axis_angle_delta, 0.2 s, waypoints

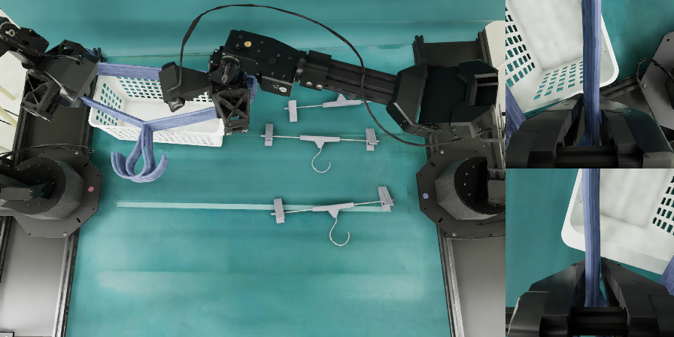R 146 68 157, -5 16 -99, 97 24 -1, 4. L 168 364 166, -9 -16 -98, -92 39 2, 4. Camera -144 5 799, 26 1 -97, 0 -100 -1

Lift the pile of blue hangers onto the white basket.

right position: 0.0 0.0 0.5; rotation: 0.99 -0.11 0.00 0.6; gripper: 0.0
left position: 0.1 0.2 0.1; rotation: 0.23 -0.58 0.78 0.6; gripper: 0.0
